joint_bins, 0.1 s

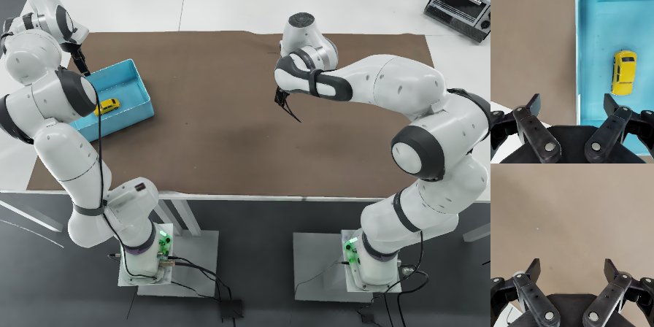R joints 7 1 26 -119 -2 121 -20, 460 -98 160, 0 0 -100, 82 -58 0, 87. L joints 34 22 -16 -94 6 116 83, 607 681 133, 0 1 -100, -89 -45 0, 86. Camera -285 21 1152, 44 2 -90, 3 -100 -1

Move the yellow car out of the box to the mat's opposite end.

128 128 128 128 128 128 128 255 129 121 128 117 126 132 128 250
